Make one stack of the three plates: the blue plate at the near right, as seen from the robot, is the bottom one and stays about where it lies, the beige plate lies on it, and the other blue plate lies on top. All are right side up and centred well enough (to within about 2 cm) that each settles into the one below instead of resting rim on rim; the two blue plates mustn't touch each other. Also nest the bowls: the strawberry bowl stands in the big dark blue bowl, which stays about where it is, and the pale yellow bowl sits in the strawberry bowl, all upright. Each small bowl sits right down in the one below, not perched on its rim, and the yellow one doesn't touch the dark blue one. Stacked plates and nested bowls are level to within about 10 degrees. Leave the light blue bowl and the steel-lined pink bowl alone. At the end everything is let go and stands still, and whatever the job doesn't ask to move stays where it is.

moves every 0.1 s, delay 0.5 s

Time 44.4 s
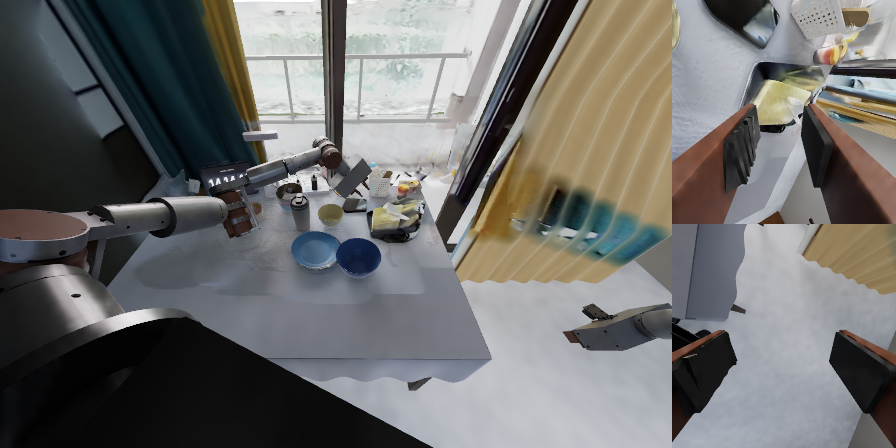C545 R657653305512595528595480525072e661631225 L529640436552580530569440540030e427595372 E523545

L438494538496477499500e499510494
L428499534495475498500e499512493
L420507526494473498500e498514491
L415515517492472499500e499514491
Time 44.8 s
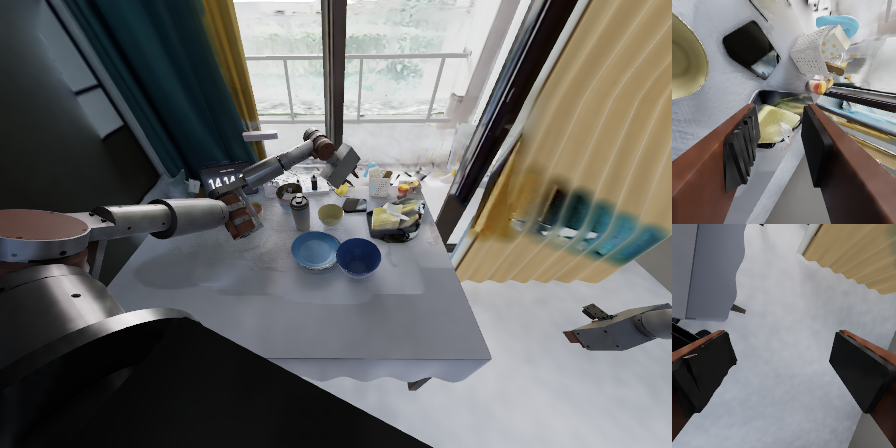C545 R657653305512595528595480525072e661631225 L517635449547579540560439552030e426598371 E523545

L414523507490472499500e501513491
L414528496488471499500e501513490
L417534485487471499500e502512490
L421537476486473500500e502512490
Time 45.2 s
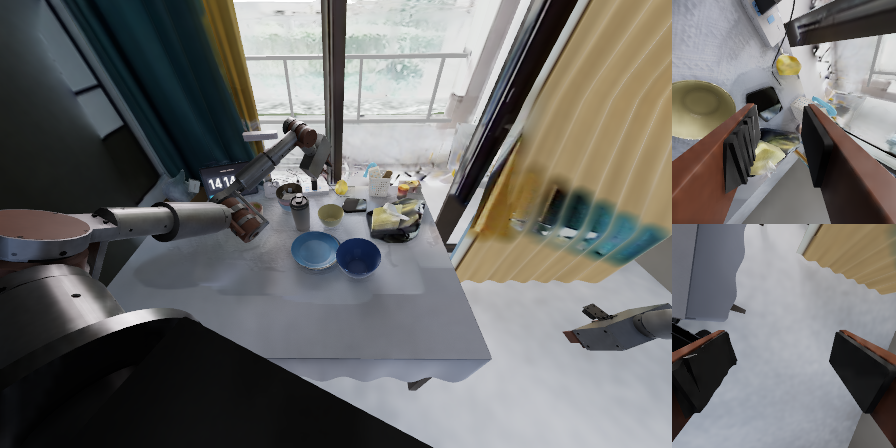C545 R657653305512595528595480525072e661631225 L487633465531581549536442573030e426602368 E523545

L431538467486475500500e502511490
L441536462486477499500e503511490
L451534461487480499500e503509491
L461529463489482500500e503508492
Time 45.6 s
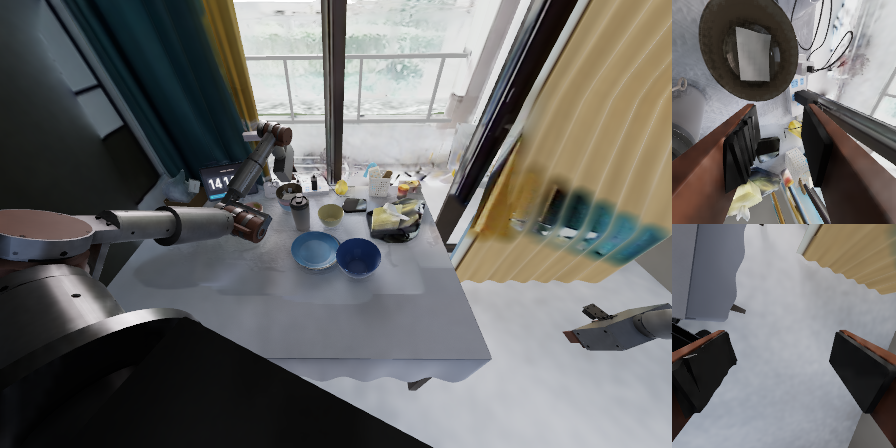C545 R657653305512595528595480525072e661631225 L449643466510589545499455589030e425608364 E523545

L471524467490486500500e502506494
L481517475492490499500e501504496
L489509485496494500500e501502497
L496503495e501501498
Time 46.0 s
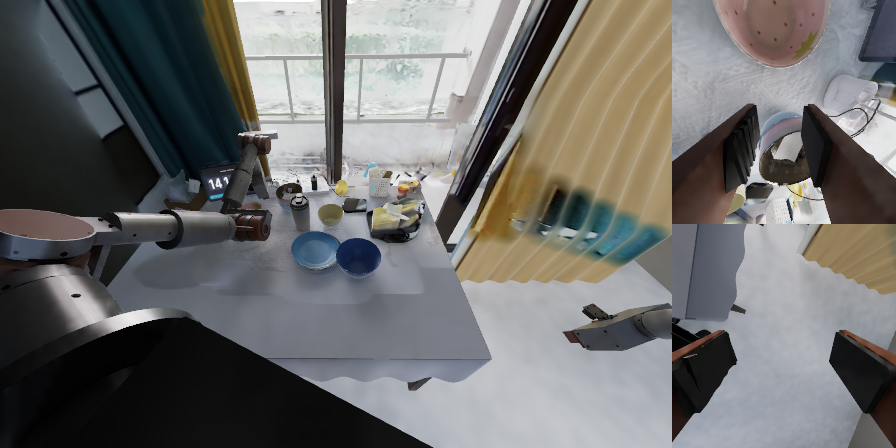C545 R657653305512595528595480525072e661631225 L419660452497597526465475590030e426613360 E523545

hold
hold
hold
hold
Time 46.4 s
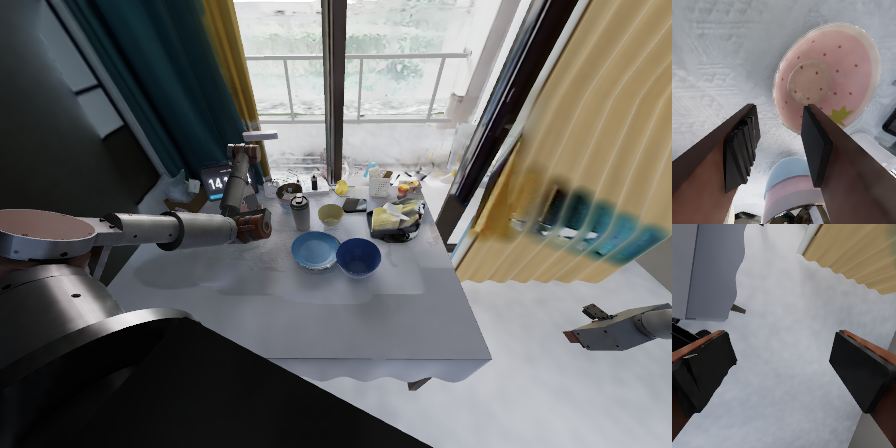C545 R657653305512595528595480525072e661631225 L408669440494599512448486584030e427616358 E523545

L500504499
L499509499
L498510499
L498510499
L499510500
L499509500
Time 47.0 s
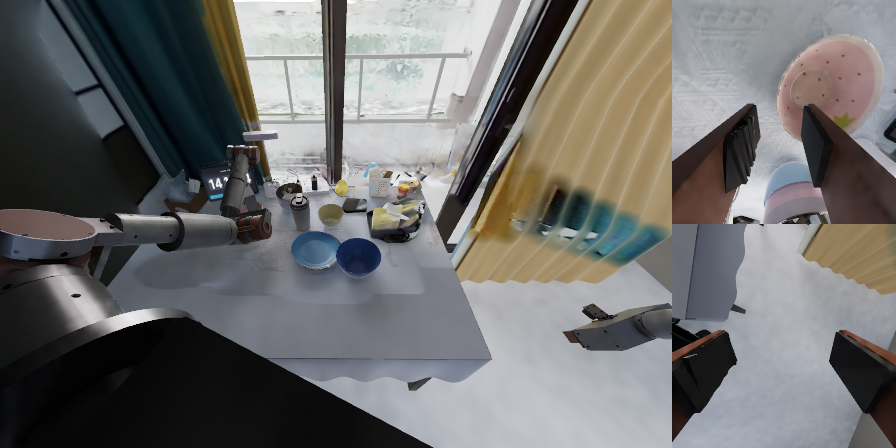C545 R657653305512595528595480525072e661631225 L407669439493599511447487584030e427616357 E523545

L499509500
L499509500
L499509500
L499509501
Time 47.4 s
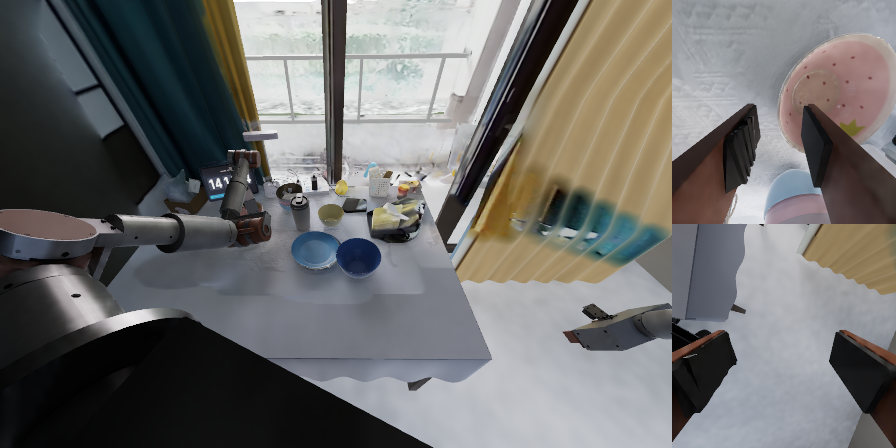C545 R657653305512595528595480525072e661631225 L407674439493599511447487584030e427618356 E523545

L500505500500500499470
L500501499500500499470
L500500500500500500491
L500500500500500500494
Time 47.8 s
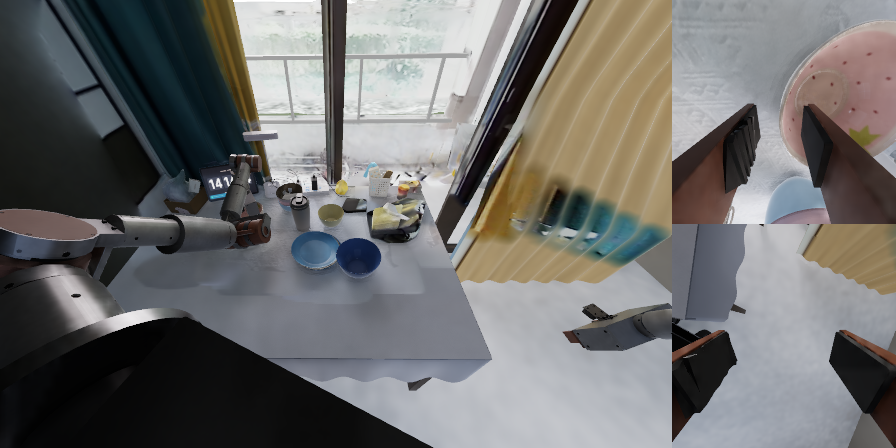C545 R657653305512595528595480525072e661631225 L407678439493599511448487584030e426618356 E523545

L500500500500500500494
L500499500500500500494
L500488500
L500477500
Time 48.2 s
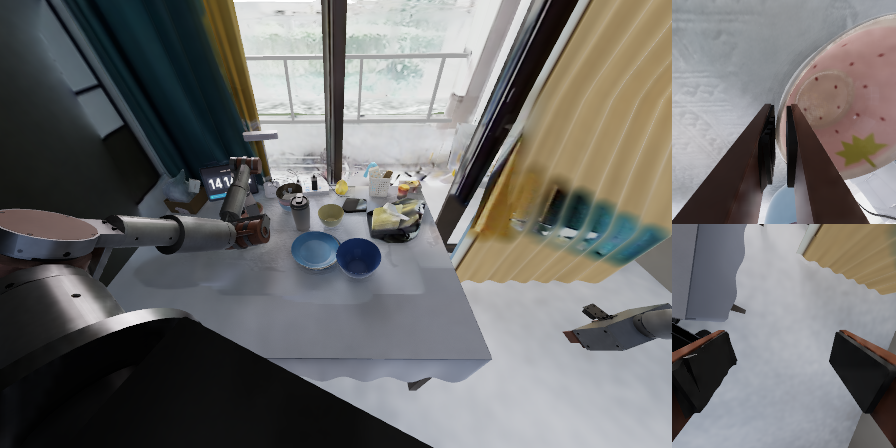C545 R657653305512595528595480525072e661631225 L407680439494599511447487584007e426619356 E523545

L500466501
L500458502
L500454501
L500452501
L500453501
L500455502
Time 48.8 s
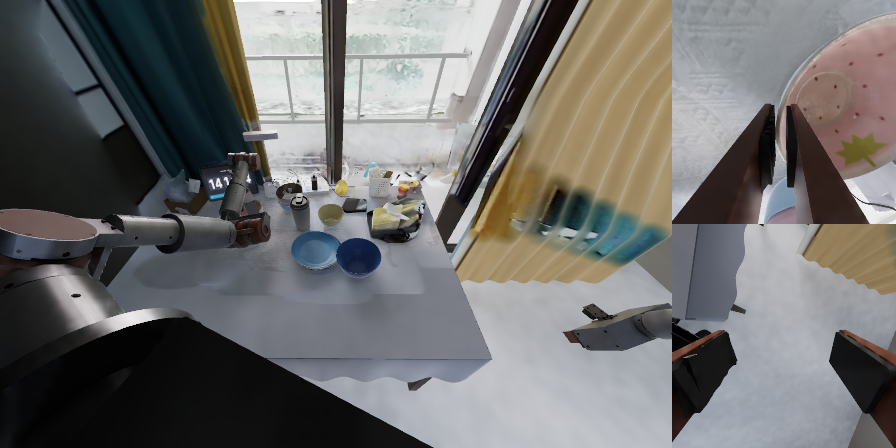C545 R657653305512595528595480525072e661631225 L407672438494599510447488584007e427616357 E523545

L500465502
L500475502
L500487501
L500497501
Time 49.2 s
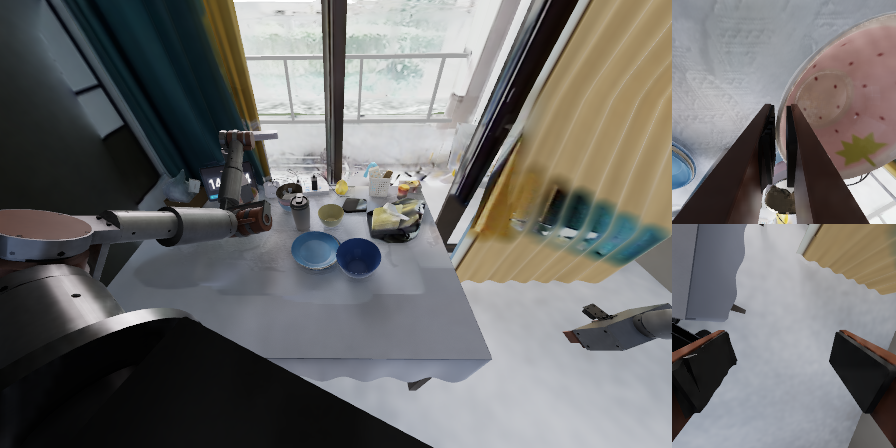C545 R657653305512595528595480525072e661631225 L407654438494599510447488584007e428611361 E523545

hold
hold
L502498501500501501494e500500500
L507494505502503501494e499500500
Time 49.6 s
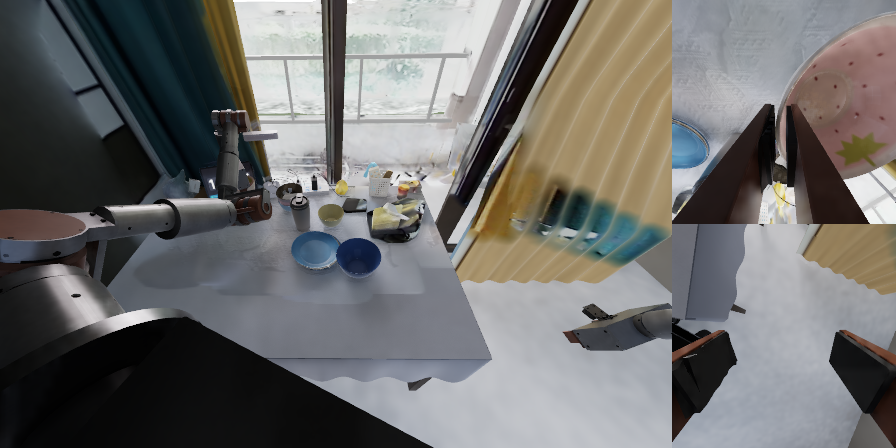C545 R657653305512595528595480525072e661631225 L407641438494599511447488584007e429605365 E523545

L514489511505506501494e499501500
L522485514506509502494e499502500
L531481516507512503494e498502500
L541480516509515503494e498503500
L553480512509518503494e499504499
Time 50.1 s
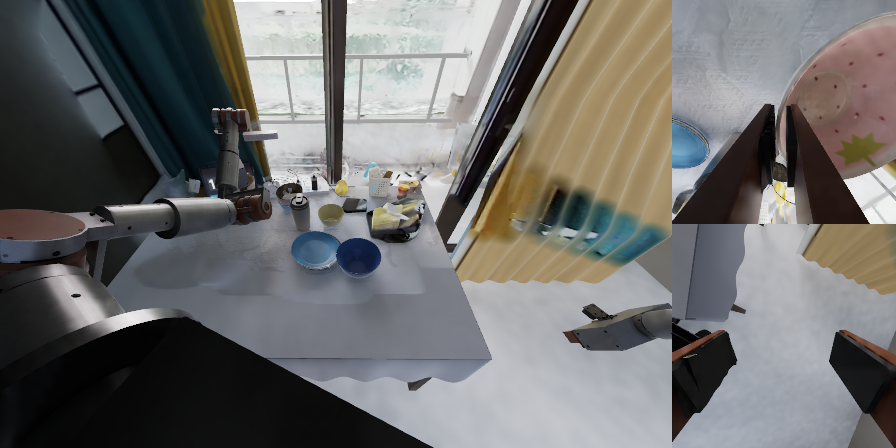C545 R657653305512595528595480525072e661631225 L408639440494599512449486585007e429604365 E523545

L562483506508521503494e499504499
L573487498507524503494e500504499
L580493487505526503494e500504499
L583501475503528504494e501505498
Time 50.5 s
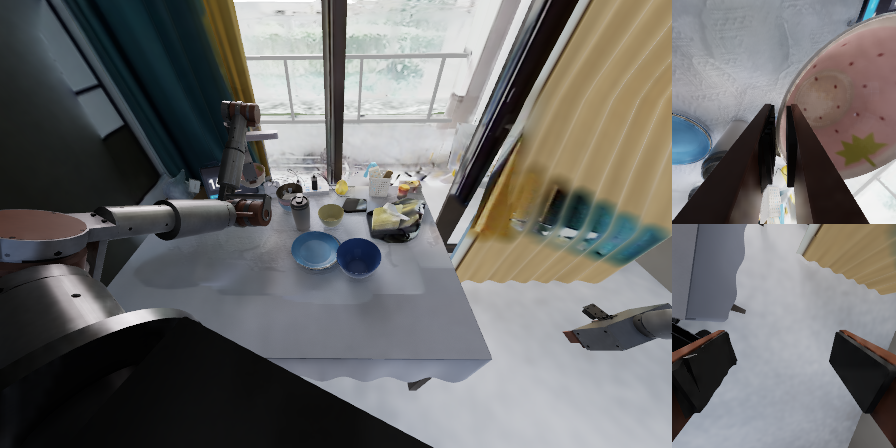C545 R657653305512595528595480525072e661631225 L419632445493597522463477590007e428605366 E523545

L583509462502529504494e502506498
L580517449499529503494e502507497
L574524437496529504494e503506497
L564529429495529505494e503506497
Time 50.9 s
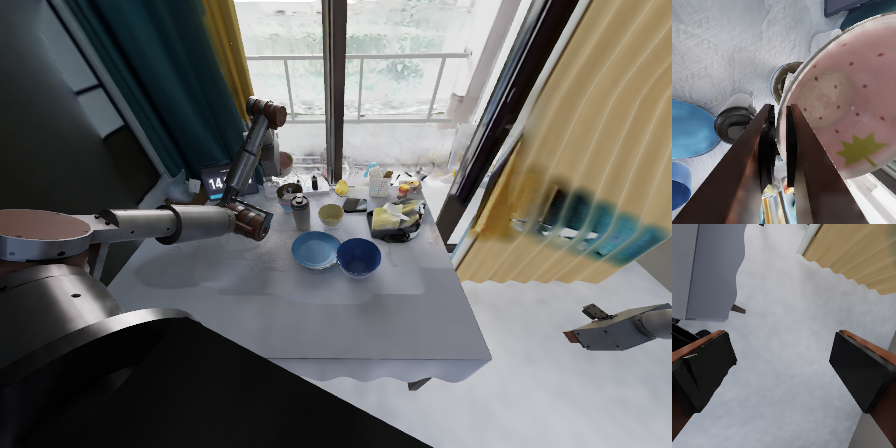C545 R657653305512595528595480525072e661631225 L448626446500594535495465594007e428607365 E523545

L553532423494527505494e503506496
L539533423493524505494e503506496
L527531427493522505494e503506496
L518527434493519505494e504504497
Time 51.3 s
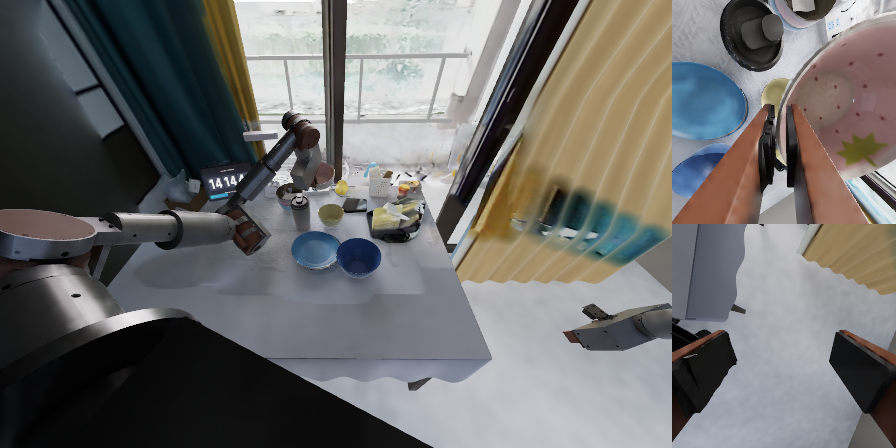C545 R657653305512595528595480525072e661631225 L484631427511594533537465586007e428609364 E523545

L510522445494515505494e504503497
L505516460495511504494e503503498
L502509477497506502494e501501499
L500503492e500501500
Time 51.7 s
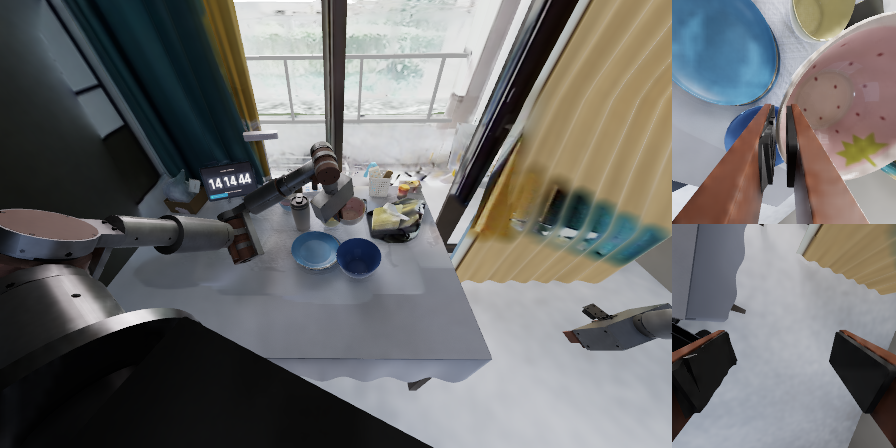C545 R657653305512595528595480525072e661631225 L506646391514598517573478565007e430612363 E523545

hold
hold
hold
hold
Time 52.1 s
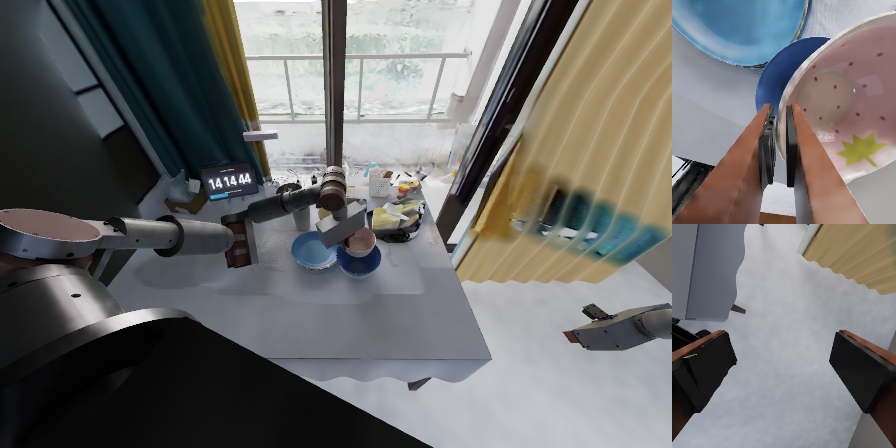C545 R657653305512595528595480525072e661631225 L508653373510599508584487553007e431613362 E523545

L501505500
L501510501
L501512501
L501512500
L500512500
L500512500
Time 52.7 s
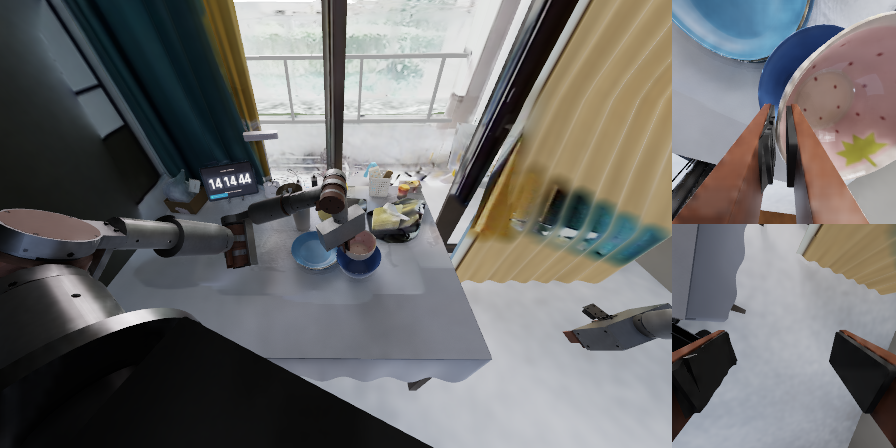C545 R657653305512595528595480525072e661631225 L509654372511599507584487552007e431613361 E523545

L501511500
L501511500
L500512500
L500512500
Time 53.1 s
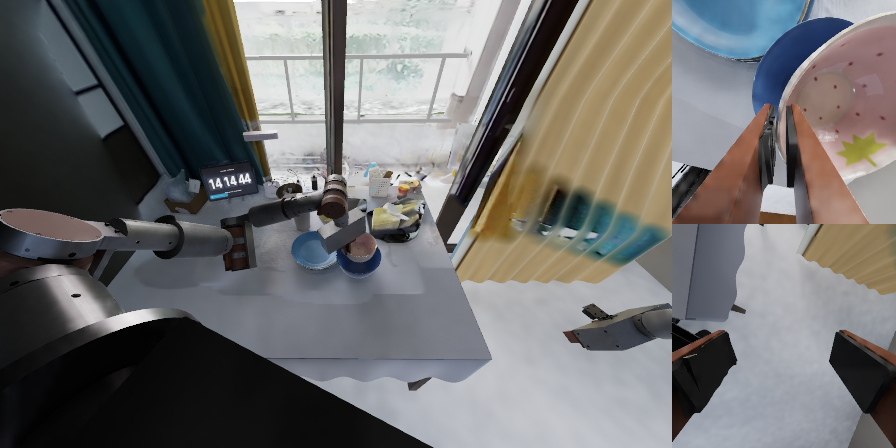C545 R657653305512595528595480525072e661631225 L509659373511599507584487553007e430615360 E523545

L500512500
L500512500
L500512500
L500511500
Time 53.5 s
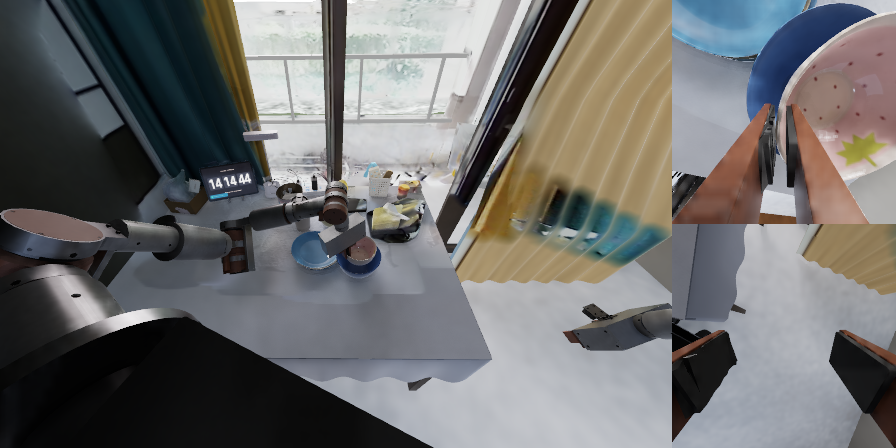C545 R657653305512595528595480525072e661631225 L510663373511599507584487553007e429617359 E523545

L500511500
L500512500
L499512500
L499511499
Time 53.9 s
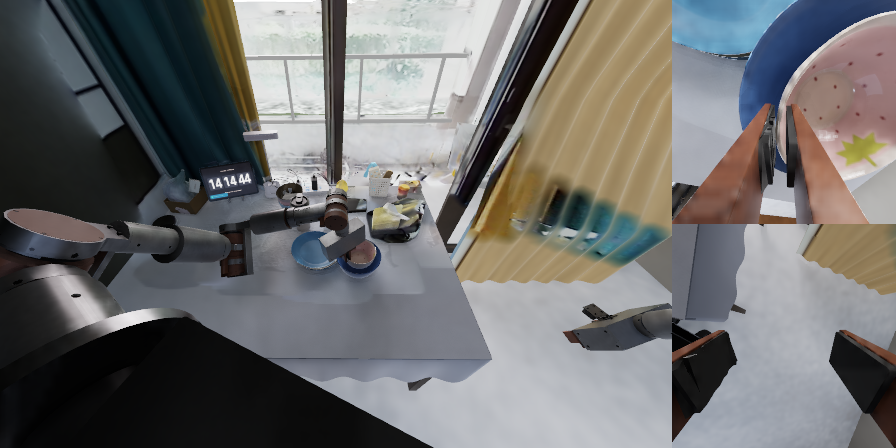C545 R657653305512595528595480525072e661631225 L510669373511599507584487553007e429619358 E523545

L500510499
L500509500
L500505501500500500514
L501501501500500500505
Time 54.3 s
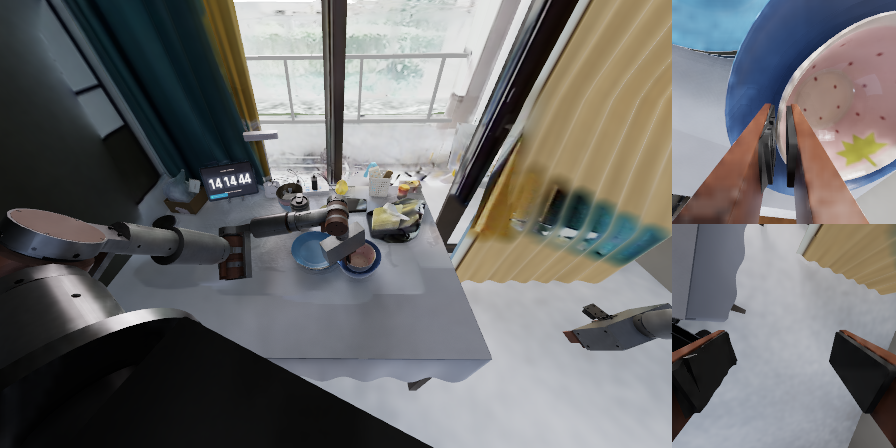C545 R657653305512595528595480525072e661631225 L510674373511599507584487553007e428620356 E523545

L501500500500500500495
hold
L499490499
L498479499
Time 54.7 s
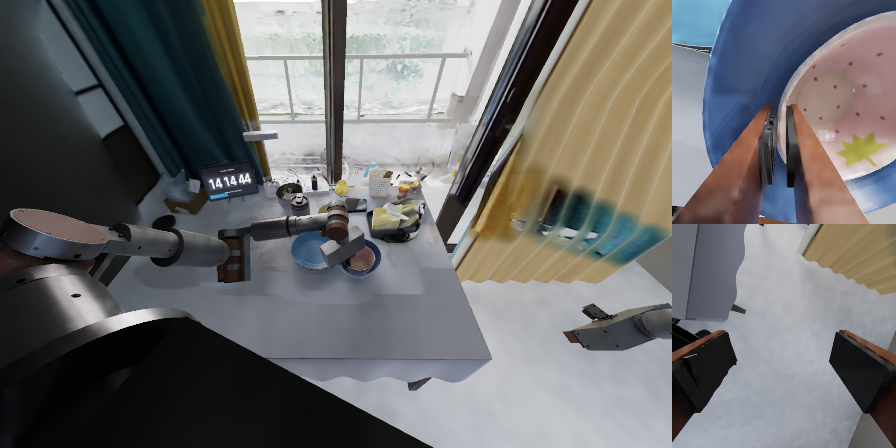C545 R657653305512595528595480525072e661631225 L510678373511599507584487553011e427622356 E523545

L498475501500500500518
L498475502500500500519
L494474512
L491472522
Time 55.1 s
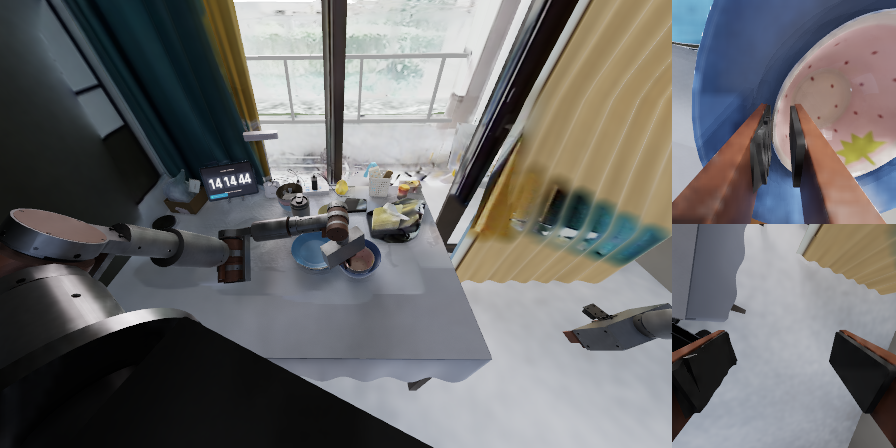C545 R657653305512595528595480525072e661631225 L510678373511599507584487553012e428621356 E523545

L492476522
L493481518
L496490509
L500497502
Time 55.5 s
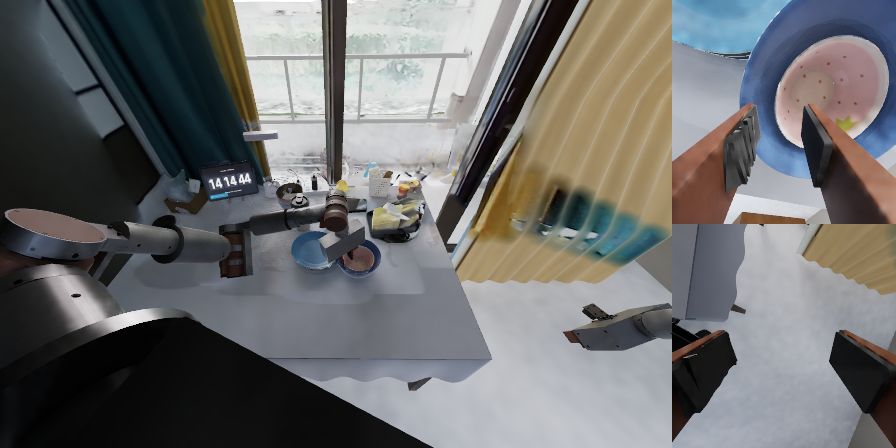C545 R657653305512595528595480525072e661631225 L509668373511599507584487552030e428618358 E523545

hold
hold
L500498509501497499500e501500500
L500492533503488498500e505499499
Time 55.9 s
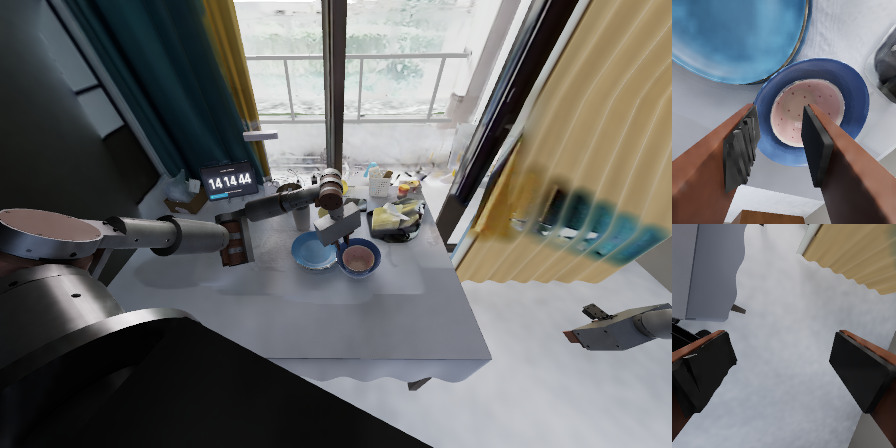C545 R657653305512595528595480525072e661631225 L506658381511599507584487553030e427613363 E523545

L497486558504477497500e513497499
L488485571503470497500e517495498
L478489571501467498500e520495497
L472495559499467499500e521495496
L471503542496471500500e520495495
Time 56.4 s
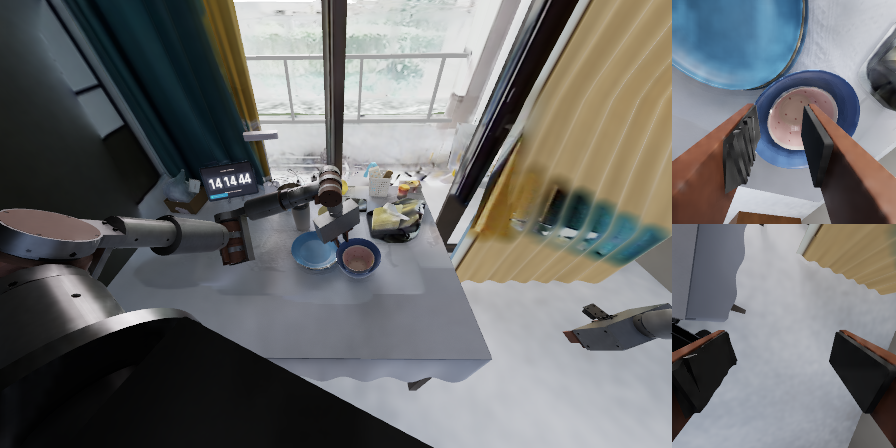C545 R657653305512595528595480525072e661631225 L505657386511599509581486556030e427612363 E523545

L475508525495479501500e515496496
L485507511496487500500e508498497
L496502503499495500500e503500498
hold
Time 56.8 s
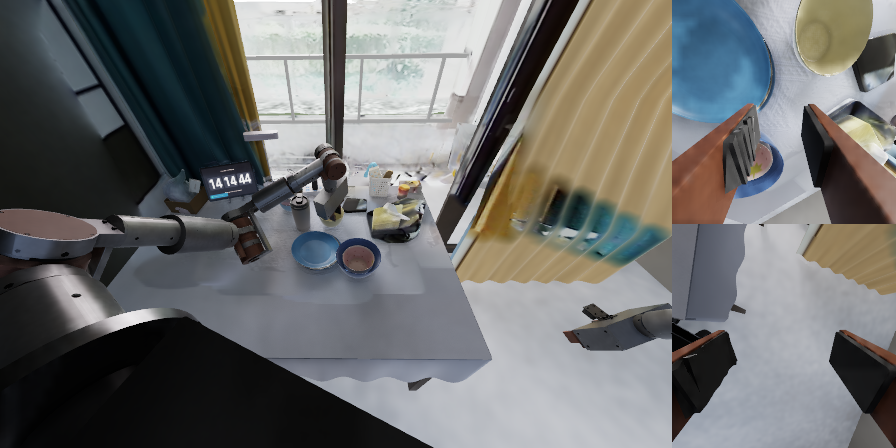C545 R657653305512595528595480525072e661631225 L497652418507598518542481589030e435610362 E523545

hold
hold
hold
L500505501
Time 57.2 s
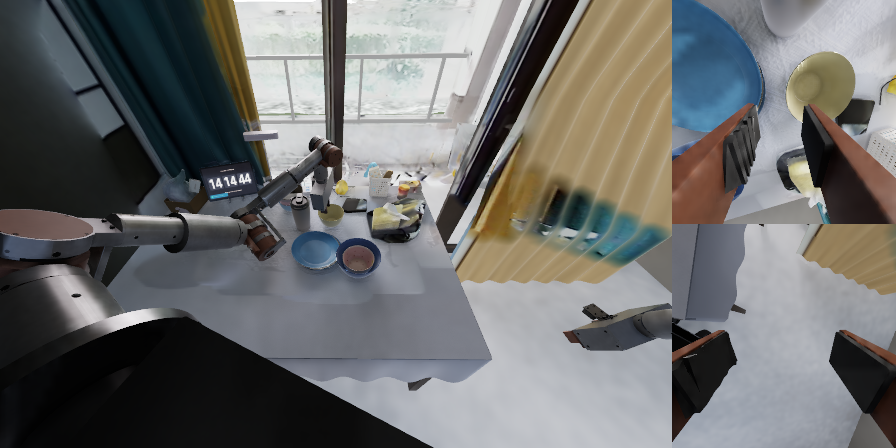C545 R657653305512595528595480525072e661631225 L490654425503599514522486596030e440609360 E523545

L500510502
L500511502
L500511502
L500511502
L500512502
L501511502
